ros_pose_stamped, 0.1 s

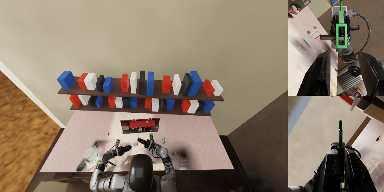R 285 45 148, 25 93 26, 58 7 -81, 8. L 235 106 117, 33 -93 16, -58 -7 81, 36. Camera -69 12 1021, 70 1 -72, 4 -100 3
right_pose: {position: {x: 0.2853, y: 0.0452, z: 0.1483}, orientation: {x: -0.601, y: -0.091, z: -0.321, w: 0.726}}
right_gripper: {position: 0.0085}
left_pose: {position: {x: 0.2345, y: 0.1064, z: 0.1172}, orientation: {x: 0.641, y: -0.086, z: 0.350, w: 0.678}}
left_gripper: {position: 0.0356}

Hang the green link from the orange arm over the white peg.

right_pose: {position: {x: 0.2854, y: 0.0450, z: 0.1482}, orientation: {x: -0.601, y: -0.090, z: -0.321, w: 0.726}}
right_gripper: {position: 0.0000}
left_pose: {position: {x: 0.2345, y: 0.1075, z: 0.1155}, orientation: {x: 0.644, y: -0.086, z: 0.347, w: 0.676}}
left_gripper: {position: 0.0366}
